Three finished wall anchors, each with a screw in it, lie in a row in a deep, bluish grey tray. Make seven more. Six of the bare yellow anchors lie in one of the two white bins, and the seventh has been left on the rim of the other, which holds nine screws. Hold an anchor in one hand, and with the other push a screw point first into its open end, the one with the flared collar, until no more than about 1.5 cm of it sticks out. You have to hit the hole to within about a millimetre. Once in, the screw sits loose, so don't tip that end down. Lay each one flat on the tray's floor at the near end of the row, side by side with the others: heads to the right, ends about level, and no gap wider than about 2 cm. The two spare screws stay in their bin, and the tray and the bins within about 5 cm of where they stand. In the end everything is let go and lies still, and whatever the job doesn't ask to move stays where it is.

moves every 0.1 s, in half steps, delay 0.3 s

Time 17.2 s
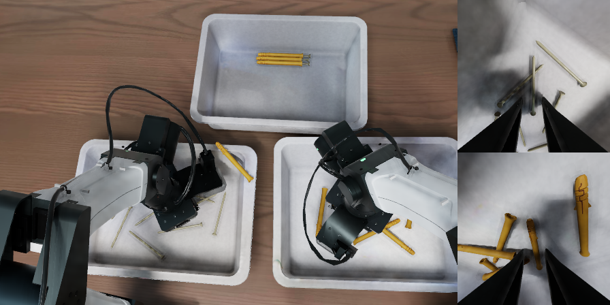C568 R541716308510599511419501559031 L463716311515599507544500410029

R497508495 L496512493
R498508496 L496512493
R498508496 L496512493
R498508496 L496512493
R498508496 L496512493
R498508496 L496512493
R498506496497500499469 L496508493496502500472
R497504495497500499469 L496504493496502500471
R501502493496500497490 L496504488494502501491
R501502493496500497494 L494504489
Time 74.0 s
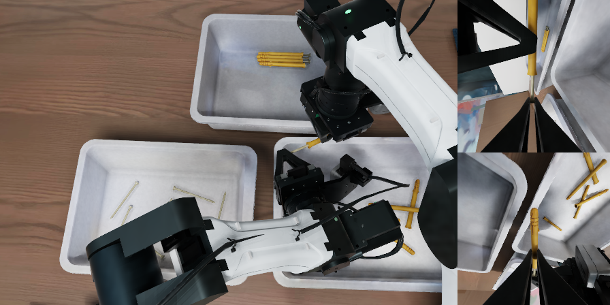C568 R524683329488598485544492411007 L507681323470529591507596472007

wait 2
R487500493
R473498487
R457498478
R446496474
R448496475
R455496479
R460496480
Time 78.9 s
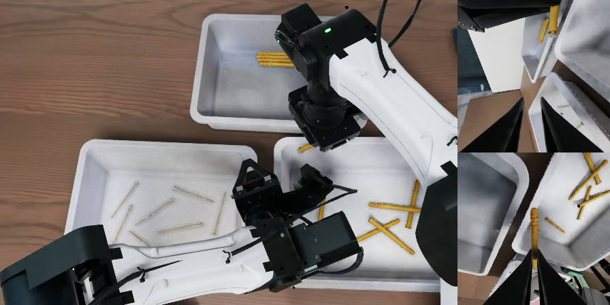C568 R521683327497600494544497411007 L493677315477543587525589462025

R500496500507372496500 L476536476455500474500
R500496500505356497500 L479536477456498473500
R499496498505346497500 L482532475457496471500
R497496499506342499500 L485532476459492470500
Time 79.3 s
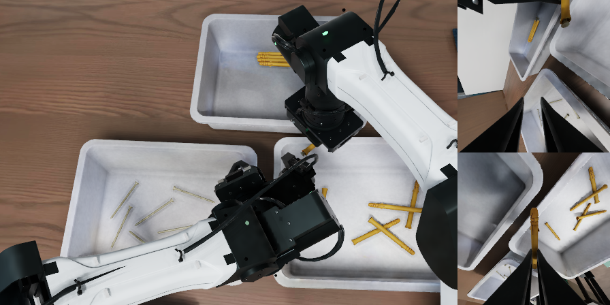C568 R522683328499600495574498432007 L490677314484562577540575447025

R497496499506340499500 L489528474460490467500
R496496497504352500500 L492522477462486466500
R497494499504362498500 L495516478463486465500
R496494509504398495500 L499512480465482464500
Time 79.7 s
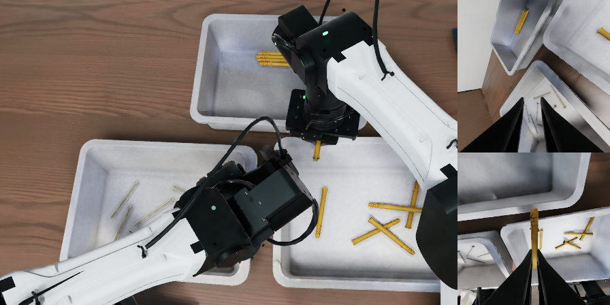C568 R522684327500600495600500499007 L486680312491578563554556437025

R494494519505430493500 L500508482468482465500
R487492548509446486500 L500506482469480467500
R482500568509450479500 L500506482469478467500
R480514583509450475500 L500504482470476469500
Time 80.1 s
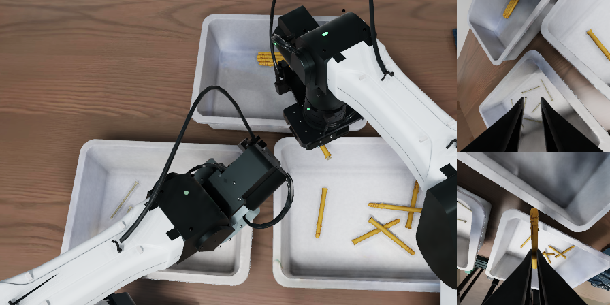C568 R522683328501600497586501551007 L483681309498588548568536436025

R483518588510448472500 L500502482471474470500
R485514592515448472500 L500504482470472473500
R483510593516448471500 L501504484473470474500
R485512587521450471500 L501524484473468476500
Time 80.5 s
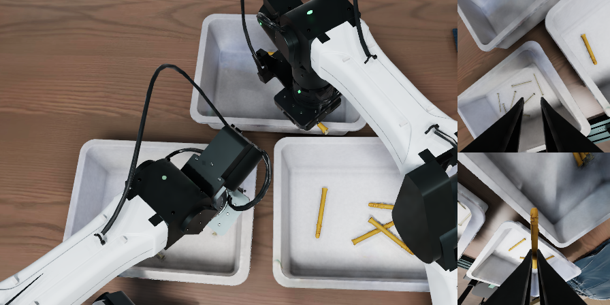C568 R520682340509600503572491569007 L480682307505594534581517443025

R485516583525450471500 L499546485473468478500
R487532575523454470500 L495574482473470483500
R486544575521458471500 L491602478471472488500
R490550562514464475500 L488602473469478494500
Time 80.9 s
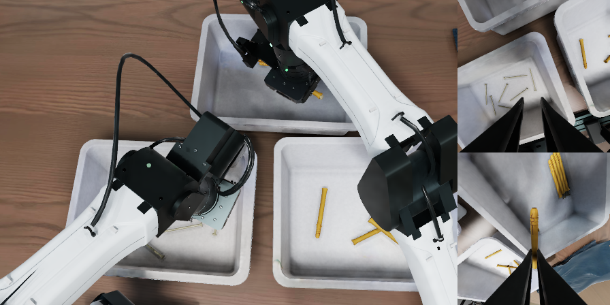C568 R518682354517597517553476582007 L479682306511596526590502457025

R491564555508468477500 L489586474476484497500
R490574550503468480500 L492574477480488497500
R492590549499470480500 L491574478484490499500
R496586531495476482500 L489562479485492501500
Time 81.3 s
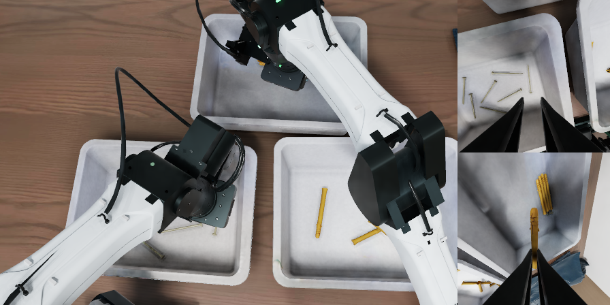C568 R516686366520592532535462586007 L478694305513597519595493470025

R494584535501476484500 L489548479487496500500
R497572538505478488500 L492536481489498501500
R503578530501480486500 L492534481489500501500
R509580520496484484500 L491534480489500501500
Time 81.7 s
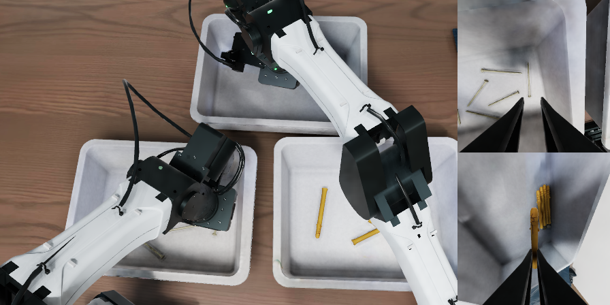C568 R513697373520590538521458589007 L478700305513598517596491474025

R509578513497488486500 L491532480489500501500
R508574507496492488500 L491528480490500503500
R510568502494494489500 L491528482490500503500
R508560502494496489500 L491528482492502502500
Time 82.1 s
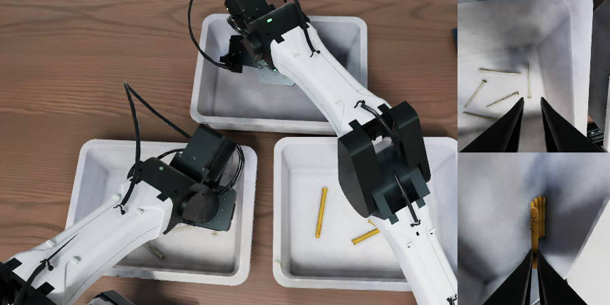C568 R512703379518588544512454588007 L478701305514598516596491475025

R509554500495498491500 L491528482492502502500
R509552500495500491500 L493520486492502502500
R510550502496500493500 L498510492
R509552504496502493500 L501504497
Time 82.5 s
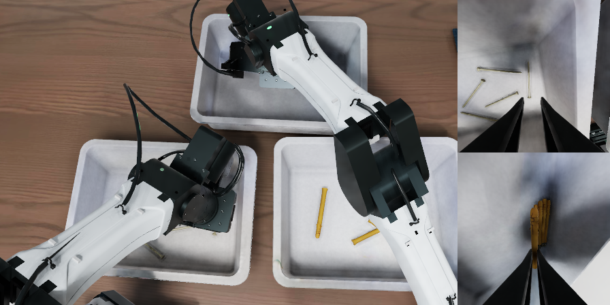C568 R512708379518588544509454588007 L477703303513598514597491476025

R509550500494502492500
R509548500494502492500
R506538503497500495500
R504524507
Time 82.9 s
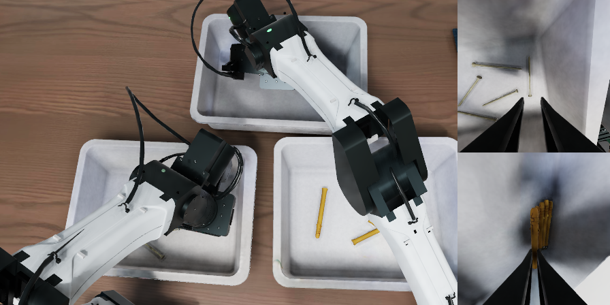C568 R512711380518588544508454589007 L477704302513598512597490476025

R504522507
R505522504
R504522503
R502522504
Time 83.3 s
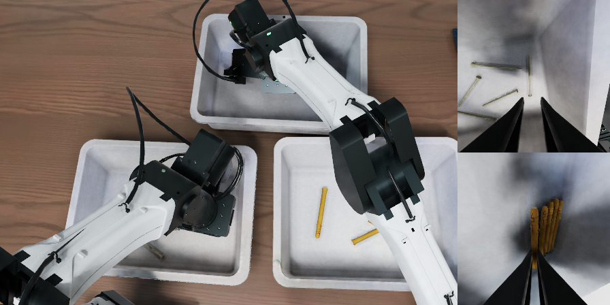C568 R513713380519588543508455589007 L477704302513598512596490475025

R504522503
R504520503
R502514504
R500504504
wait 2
